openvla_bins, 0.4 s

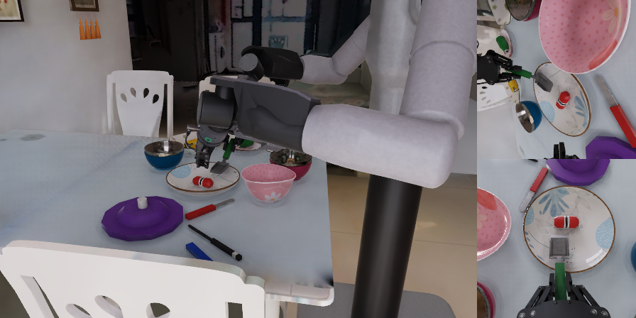R -26 -34 1069, -25 95 -18, -90 -16 41, 16. L -94 -2 879, -28 35 90, -1 93 -36, 0. Camera 431, 0 -93 -36

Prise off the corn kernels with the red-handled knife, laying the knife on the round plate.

128 128 128 128 128 128 0 129 135 126 126 129 95 130
